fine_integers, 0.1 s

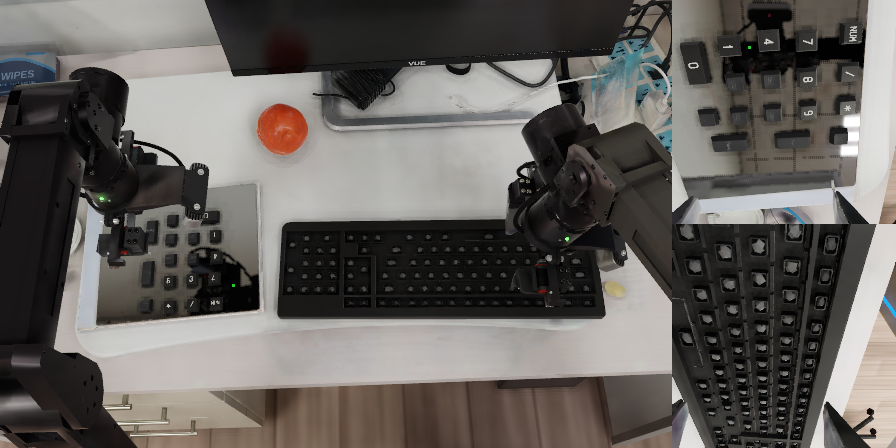R 294 -152 91, -1 25 -97, -100 1 1, 69. L 336 308 132, -3 0 -100, -100 -3 3, 66. Camera 5 7 867, 40 7 -91, 0 -100 -8
29428,-15211,9067,-20767,21077,2763,6941,33568,30836,13185,22474,-21704,-345,6638

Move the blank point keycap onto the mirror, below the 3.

29453,-15234,9077,-20759,21085,2750,7015,33251,30935,13705,22559,-21683,-279,6657
